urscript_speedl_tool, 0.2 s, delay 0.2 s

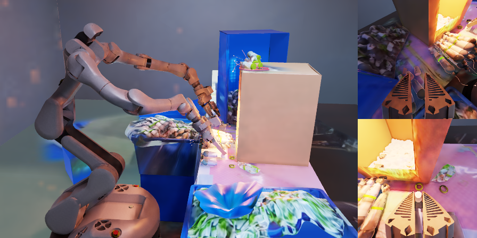R 249 808 1690, 63 78 -1, -2 0 -100, 23. L 250 761 2134, 53 80 -28, -67 19 -72, 46. Camera 850, 0 34 94, 100 0 0

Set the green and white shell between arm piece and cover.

speedl(in_tool([0.000, 0.000, 0.000, 0.00, 0.00, 0.00]), a=5) # right
rq_move(162) # right
speedl(in_tool([0.021, 0.014, 0.082, 0.03, 0.01, 0.07]), a=5) # left
rq_move(166) # left
